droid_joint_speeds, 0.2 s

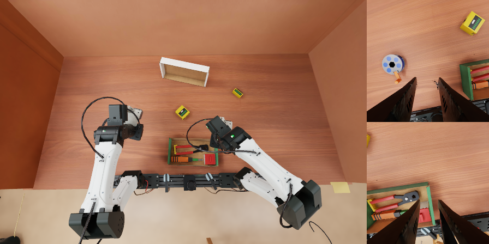R joints 36 69 48 -62 7 47, 180 -145 103, 17 -4 -98, -21 -98 0, 34. L joints 0 64 53 -60 5 15, 234 240 150, 33 -8 -94, -25 -97 -1, 41. Camera 39 25 878, 30 0 -95, -1 -100 0

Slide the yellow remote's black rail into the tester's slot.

[-0.51, 0.31, 0.20, 0.15, -0.04, -0.30, 0.54, 0.00, 0.00, 0.00, 0.00, 0.00, 0.00, 0.57]
